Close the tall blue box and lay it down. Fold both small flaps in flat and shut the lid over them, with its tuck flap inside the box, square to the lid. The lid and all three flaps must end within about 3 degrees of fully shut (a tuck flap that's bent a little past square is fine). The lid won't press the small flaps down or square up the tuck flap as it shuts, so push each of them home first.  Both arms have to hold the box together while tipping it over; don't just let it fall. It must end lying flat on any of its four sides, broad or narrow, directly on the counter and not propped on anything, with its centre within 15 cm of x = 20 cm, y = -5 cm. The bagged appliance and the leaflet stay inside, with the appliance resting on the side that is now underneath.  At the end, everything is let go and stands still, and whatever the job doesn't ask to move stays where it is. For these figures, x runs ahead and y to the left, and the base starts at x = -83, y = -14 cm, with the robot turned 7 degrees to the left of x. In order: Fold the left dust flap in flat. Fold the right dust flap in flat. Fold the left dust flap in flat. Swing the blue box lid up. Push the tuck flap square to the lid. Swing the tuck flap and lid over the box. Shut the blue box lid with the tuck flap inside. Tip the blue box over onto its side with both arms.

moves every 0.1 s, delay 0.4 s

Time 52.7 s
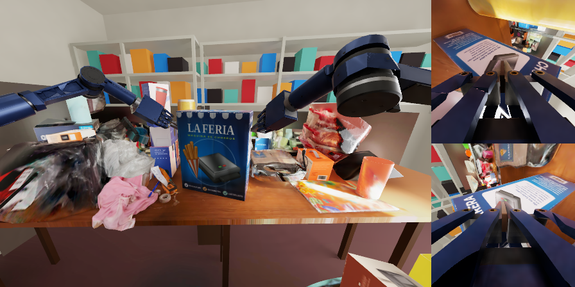C517 R537529382474551582487582445000 L459532409568558545524425561000 E500517

hold
R499501500 L501500500
R498500500
R497500501
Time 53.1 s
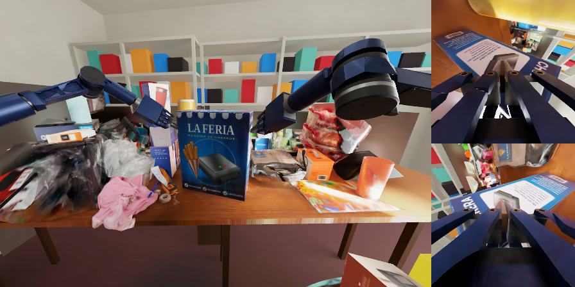C517 R537531382474551582485582445000 L459532409568558545524425561000 E500517

R497500501
R498500500
R498500500
R498500501 L501500499
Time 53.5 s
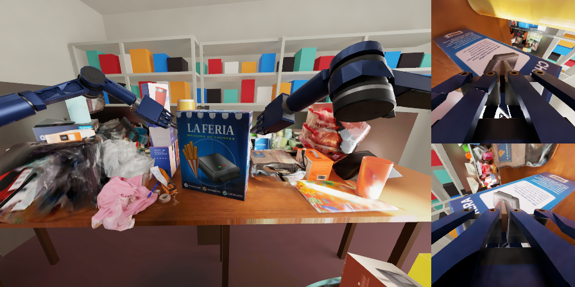C517 R536531382475550583485582445000 L460532409568558545524425561000 E500517

R497500501
R497501500
R498501500
hold
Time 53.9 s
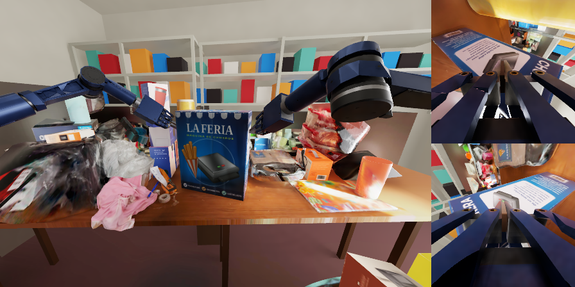C517 R535531382475551583485582445000 L459532409567558545524425561000 E500517

hold
hold
hold
R499500501500499500500 L501500498499499500500
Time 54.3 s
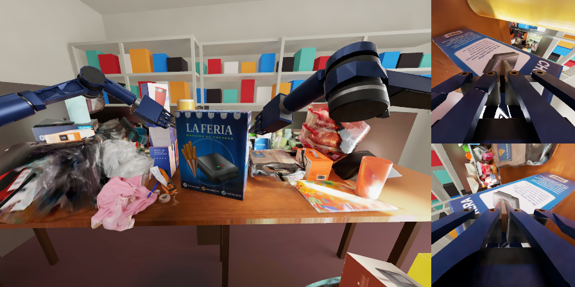C517 R535531383475551583484582445000 L459532409567559546524425561000 E500517

R500500502500498500500 L502500496
R502500505500496499500 L501500494499497500500
R503500506500495500500 L501500492498495500500
R504500508500494500500 L500499490497494501500
R505500510500493500500 L500499488497493501500
R505500512501492501500 L501499486497492501500
R505501513501491500500 L502500485496492501500
